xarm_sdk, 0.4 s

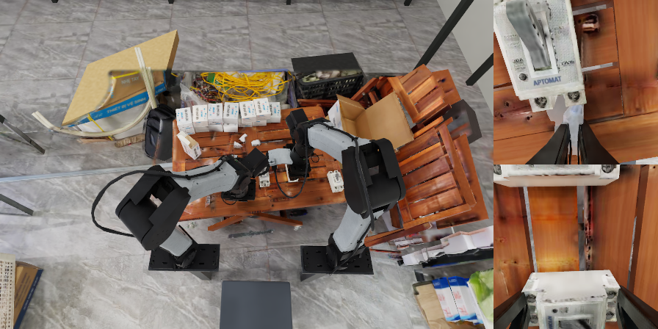R 291 -105 32, 1 14 -99, 99 13 3, 68. L 198 67 23, 15 -1 -99, -5 -100 1, 9. Camera -136 36 883, 46 1 -89, 2 -100 0
right.set_servo_cartesian([291.3, -105.2, 32.0, 178.4, -7.7, 97.7])
right.set_gripper_position(588)
left.set_servo_cartesian([197.7, 67.5, 22.8, 179.5, -8.8, -2.6])
left.set_gripper_position(77)

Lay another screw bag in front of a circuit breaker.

right.set_servo_cartesian([283.6, -108.1, 18.7, 180.9, -7.6, 97.4])
right.set_gripper_position(540)
left.set_servo_cartesian([198.9, 71.5, 19.3, 180.5, -8.7, -2.6])
left.set_gripper_position(28)
